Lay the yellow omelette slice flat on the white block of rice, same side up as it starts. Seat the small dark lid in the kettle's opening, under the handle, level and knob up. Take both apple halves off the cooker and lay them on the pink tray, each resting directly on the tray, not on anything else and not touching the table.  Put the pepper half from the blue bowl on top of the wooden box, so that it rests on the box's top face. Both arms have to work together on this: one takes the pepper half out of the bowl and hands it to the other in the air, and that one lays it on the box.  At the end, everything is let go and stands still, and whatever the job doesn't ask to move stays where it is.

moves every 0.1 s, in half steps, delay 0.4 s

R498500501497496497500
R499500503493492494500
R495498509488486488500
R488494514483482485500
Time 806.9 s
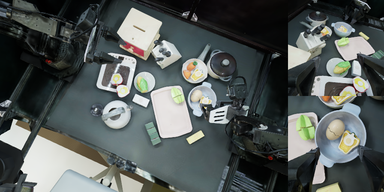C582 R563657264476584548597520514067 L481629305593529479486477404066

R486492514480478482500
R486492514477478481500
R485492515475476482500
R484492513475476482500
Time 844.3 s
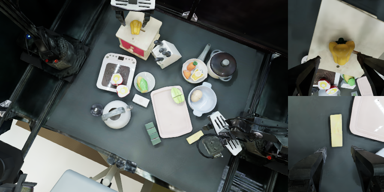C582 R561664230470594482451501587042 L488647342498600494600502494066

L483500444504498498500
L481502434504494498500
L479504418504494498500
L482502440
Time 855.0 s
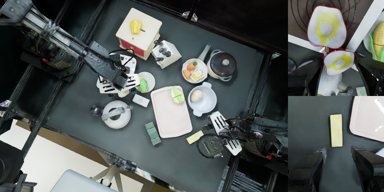C582 R561664230470594482451501587042 L475670277499600500597501525049

L564462452499536498500
L561470455499532498500
L565480458499532498500
L570486460499534498500
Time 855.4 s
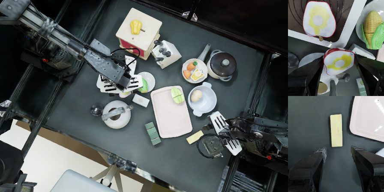C582 R561664230470594482451501587042 L479663275499600501599501513049

L563488465499530498500
L568496476497530499500
L574504484499532498500
L570506492499528498500
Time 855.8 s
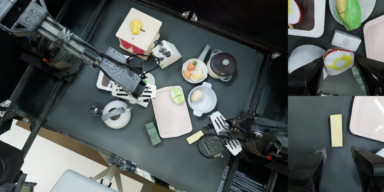C582 R561664230470594482451501587042 L491660268499600501600501493049

L573510498498526496500
L576514501498528496500
L576514501498528496500
L566518503498526496500
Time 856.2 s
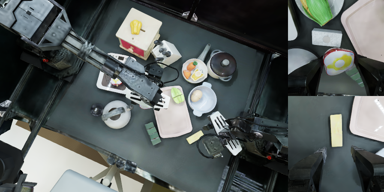C582 R561664230470594482451501587042 L502662264498600501596502473049

L555518503498524494500
L546514500498520494500
L537504500498514494500
L524502501498510496500
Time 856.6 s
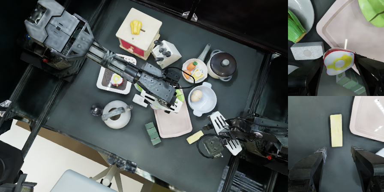C582 R561664230470594482451501587042 L513668263497600501590503456049

L518502501498508494500
L512500504498506494500
L512496502498506494500
L508498503
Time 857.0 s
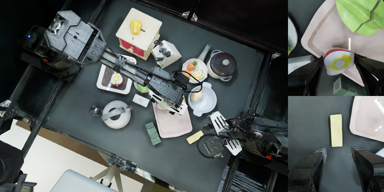C582 R561664230470594482451501587042 L519674264497600501584503446049

L504504505
L504504505
L504498505
L504494505
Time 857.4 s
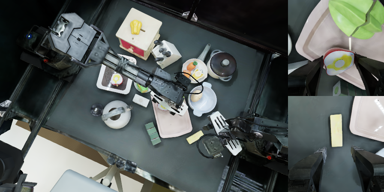C582 R561664230470594482451501587042 L520676263499600500582501443049

L502494506
L502494506
L502494506
L502492504
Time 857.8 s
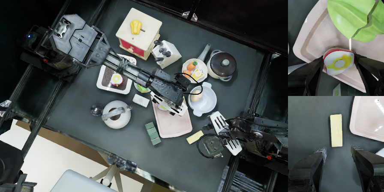C582 R561664230470594482451501587042 L521678263499600500582501443049

L502494506
L502492506
L502494504
L502492506
L502494506
L502492506
L502492504
L502494504
L500496504
L502494506
L502494506
L502494504500500500518
L502492504499500498518
L502488504499500498512
L504490505
L502490504
L502490504
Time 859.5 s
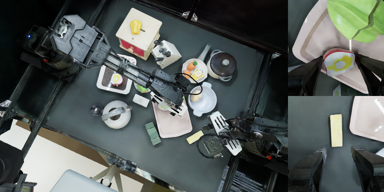C582 R561664230470594482451501587042 L521679263498600500582501443060

L502490504
L502490504
L502490504
L502470504
L502450504
L503424501492502490500
L513398499483504479500
L514384498474504468500
L513386501467504462500
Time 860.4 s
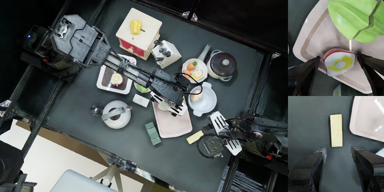C582 R561664230470594482451501587042 L520678263498600501582502443066

L510390502468502459500
L507392501469502457500
L493398499471502456500
L482406499471504456500
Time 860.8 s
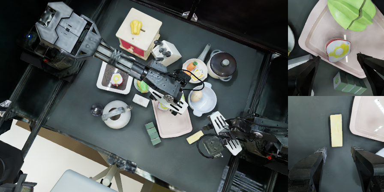C582 R561664230470594482451501587042 L520668263506599491580490441066

L457424501475504456500
L441436505477502455500
L450452504484500466500
L443464498488502470500
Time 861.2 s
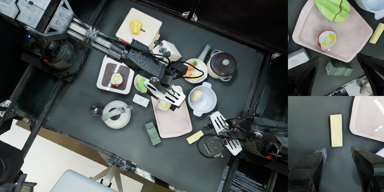C582 R561664230470594482451501587042 L520655263528592474574462444066

L429472495491504469500
L422474496491506467500
L420476496492506464500
L419480497494506464500
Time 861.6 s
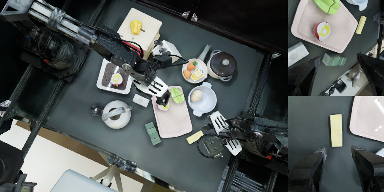C582 R561664230470594482451501587042 L512648264546581464564442450066

L424484499497504467500
L421490498499506466500
L419494499501508465500
L424496499502508469500
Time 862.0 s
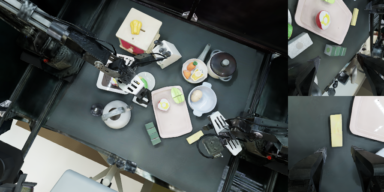C582 R561664230470594482451501587042 L498645264559570459551429452066

L424502499507512469500
L422508500508512468500
L430508503507512471500
L427514502512516471500
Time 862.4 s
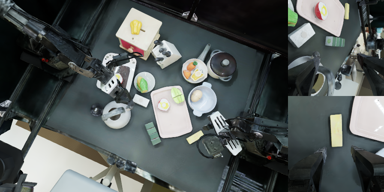C582 R561664230470594482451501587042 L485645264570557457535420451066

L425518503516520472500
L441516503514516477500
L443518504516518476500
L438524506522522474500
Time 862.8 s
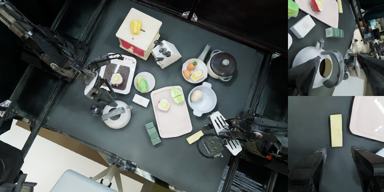C582 R561664230470594482451501587042 L472646264576546454517418446066

L431524501524528470500
L434526502526528470500
L443526504529528471500
L449524508529528471500
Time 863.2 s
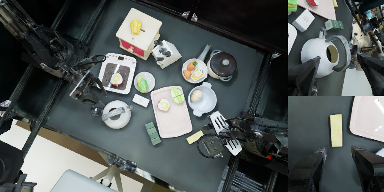C582 R561664230470594482451501587042 L461649264577539450499422438066

L456522508529528471500
L456522508529528471500
L459520506528528469500
L462518507528528469500
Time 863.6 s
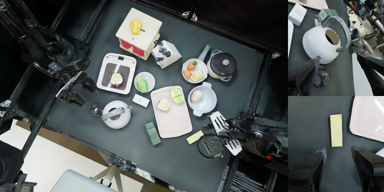C582 R561664230470594482451501587042 L450653263574535442476434429066

L469516509529524466500
L471516508531522465500
L483520505532516463500
L495522504532508463500
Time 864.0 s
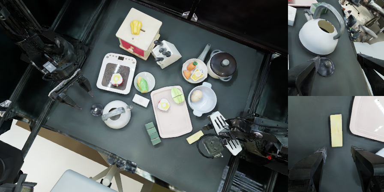C582 R561664230470594482451501587042 L442656263569532435454450426066

L506520500528504464500
L508516494524504468500
L511512495518502475500
L510512498513502484500
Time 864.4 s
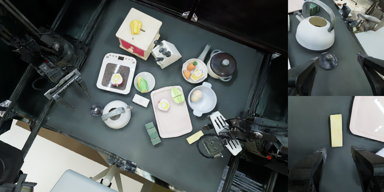C582 R561664230470594482451501587042 L437659263567531433438474426066

L513512499509500490500
L514510498505500491500
L514510498502500495500
L510504502
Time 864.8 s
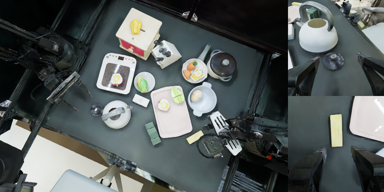C582 R561664230470594482451501587042 L438662262571528435434494425066

L506500504
L505498507
L505498507
L505498507
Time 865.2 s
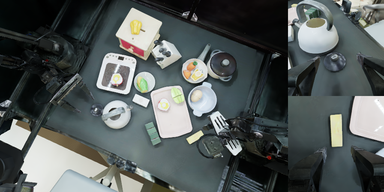C582 R561664230470594482451501587042 L439665261571528435433499426066

L505498507
L505496507
L506496508
L505496507
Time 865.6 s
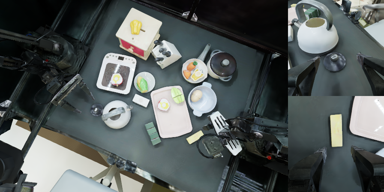C582 R561664230470594482451501587042 L439665260571528435433499426066

L506496508
L505496507
L506498508
L504496505
L505496507
L505498507
L505498507
L505498507
L505498507
L504496505
L505498507
L502498506
L504498505
L502498506
L502498506
L502498504
R504516500 L502498506
R512532497 L502498506
R514548496 L504498505
R516554496499498498500 L502498506
R514538496 L502498506
R507532497 L502498506
R502532495 L502498504
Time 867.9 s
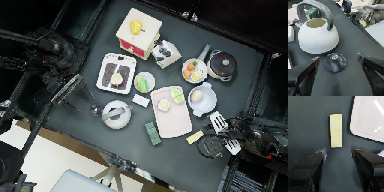C582 R562667230469593483450500587042 L440665260571527435433499426066

R502526495 L504498505
R503524492 L504498505
R503524492 L502498506
R503524492 L502498506
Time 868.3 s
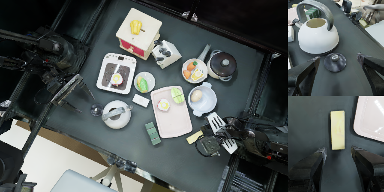C582 R562673230469593483450499587042 L440665260571527435433499426066

R508520492 L504498505
R506518493 L502498506
R506518493 L502498506
R506518493 L502498506
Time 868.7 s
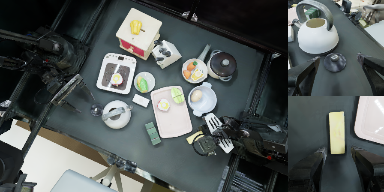C582 R561677230469593483450499587042 L439665260571527435433499426066

R508518492 L502498504
R506516493 L502498506
R508512494 L502498506
R510512494 L502498504
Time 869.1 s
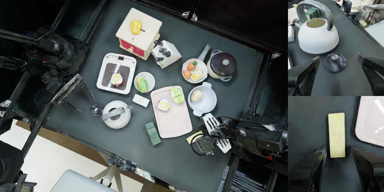C582 R560679230469593483451499587042 L440665260571527435433499426066

R511510495 L502498504
R513512495 L502498506
R513512495 L502498504
R513512495 L502498506
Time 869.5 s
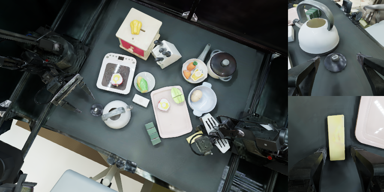C582 R559680229468593483451499587042 L440665261571527435433499426066

R513510495 L502498504
R513510495 L502498504
R513512495 L502498504
R515512494 L502498504
R515512494 L502498504
R515512494 L502498504
R513510495 L502498506
R515512494 L502498504
R513512495 L502498506
R513512495 L502498504
R513510495 L502498506
R515512494 L502498506
R515512494 L502498504
R513510495 L502498504
R513510495 L502498504
R513510495 L502498504
R513512495 L502498506
R513512495 L502498504
R515512494 L502498504
R507504497501500497500 L502498506
R500494500500500500500 L502498506
R500494500500500500495 L502498504
R500498500500498500495 L502498504
R500498500500500500494 L502498506
R499498498500500500494 L502498506
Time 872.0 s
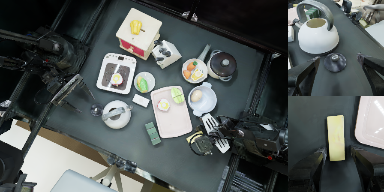C582 R559680229468593483452499587042 L440665260571527435433499426067

R500498500500500500494 L502498506
R502498499500500500494 L502498504
R502498499500500500494 L502498506
R499498498501500502494 L502498506
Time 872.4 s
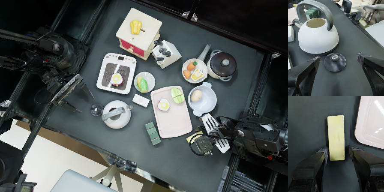C582 R559679229468593483451499587036 L440665260571527435433499426067

R500498500498500501494 L502498504
R502498499498502501494 L502498506
R502500499500500500495 L502498504
R503500501500500500495 L502498504
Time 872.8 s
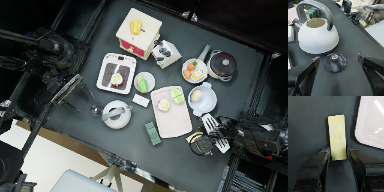C582 R559679229468593483451499587028 L440665260571527435433499426067

R502480499500500500507 L502498506
R502462499 L502498506
R494440502501506502500 L504498505
R493432505500512500500 L502498504
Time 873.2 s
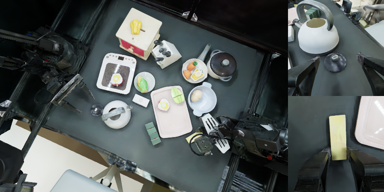C582 R559679229468593483451499587026 L440665260571527435433499426067

R469448519503520501500 L502498504
R447470533503526501500 L502498506
R437484537503526501500 L502498506
R433488541501528502500 L502498506
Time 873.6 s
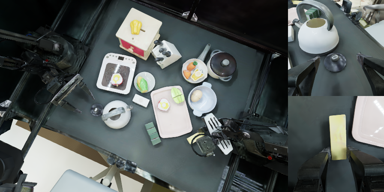C582 R559672229467593483454500589026 L440665260571527435433499426067

R429490543500528500500 L502498506
R430490544501528502500 L502498506
R428488545503530501500 L502498506
R427488548503530501500 L502498504
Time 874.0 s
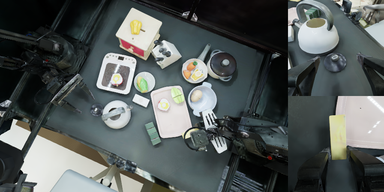C582 R550667234465593489469500595026 L440665260571527435433499426067

R429486547503530501500 L502498504
R430486544503528501500 L502498506
R430486544503530501500 L502498504
R430484544503528503500 L502498504
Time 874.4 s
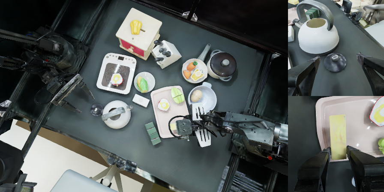C582 R538665241464593495487501599026 L440665260571527435433499426067

R430484544502528504500 L502498506
R428484545501528502500 L502498506
R427482543503528501500 L502498504
R436484540503524501500 L502498506
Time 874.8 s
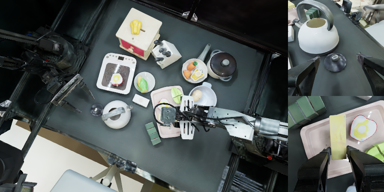C582 R526664249464593502507501600027 L440665260571527435433499426067

R445484534503520503500 L502498504
R455482527503518503500 L502498506
R462482524503514503500 L502498506
R468484518502510504500 L502498506
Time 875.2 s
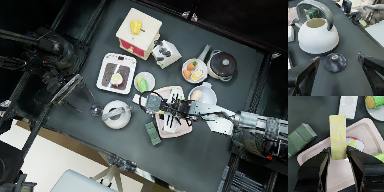C582 R514663256466594508525501597027 L440665260571527435433499426067

R476484514502508504500 L502498504
R482490510502506504500 L502498504
R489494505502504504500 L502498504
R492496506504504505500 L502498506
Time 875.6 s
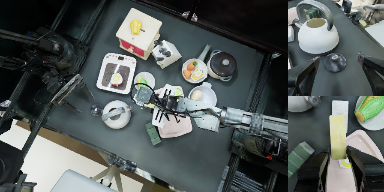C582 R507662261467594512535500594027 L440665260571527435433499426067

R491498504502502506500 L502498504
R493500503502502504500 L502498504
R494504502 L502498504
R496498502 L502498504
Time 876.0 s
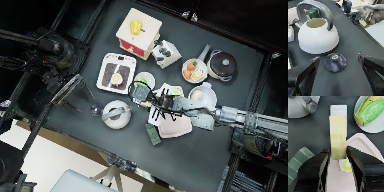C582 R505663262468594513539501592027 L440665260571527435433499426067

R494492500 L502498504
R496490500 L502498506
R496488500 L502498504
R496488500 L502498504
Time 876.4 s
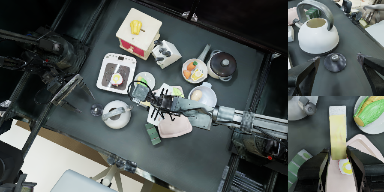C582 R505665263468594513540501592027 L440665260571527435433499426067

R496488500 L502498506
R496488500 L502498506
R496488500 L502498506
R496488500 L502498506
R496488500 L502498506
R496488500 L502498506
R496488500 L502498506
R496488500 L502498506
R496488500 L502498506
R496488500 L502498506
R496488500 L502498506
R498492501 L502498506
R497490499 L502498504
R497490499 L502498506
R497490499 L502498506
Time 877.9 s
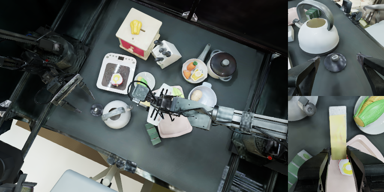C582 R504665263468594513540501592027 L440665260571527435433499426067

R498492501 L502498504
R497490499 L502498506
R499492498 L502498504
R498490501 L502498504
R498490501 L502498506
R498490501 L502498506
R487502510502500504500 L502498506
R475508517 L502498504
R477512518 L502498504
R482516518 L502498506
R484516520502500504500 L502498504
R485512521 L502498504
R490514517 L502498504
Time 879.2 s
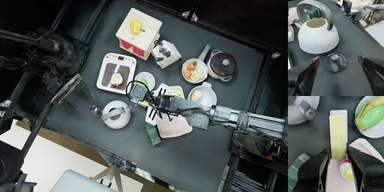C582 R502666263467593514540501592027 L440665260571527435433499426067

R493512514 L502498504
R498512512 L502498506
R499506509 L502498504
R499508509 L502498504
